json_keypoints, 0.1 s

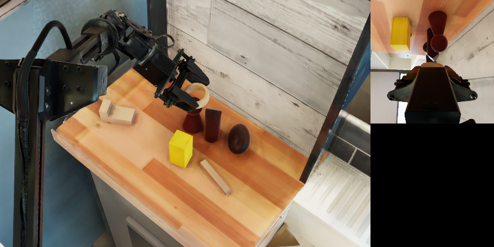R 390 137 109, 30 -72 -62, 94 35 4, 41. Camera 38 -166 672, 43 40 -81, 68 -74 0
{"arm": {"points": [354.6, 224.0, 183.7, 361.4, 126.4, 107.7, 418.7, 147.9, 110.0]}}

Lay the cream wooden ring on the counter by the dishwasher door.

{"arm": {"points": [345.9, 192.1, 191.4, 370.4, 101.1, 116.4, 389.4, 107.3, 117.8]}}
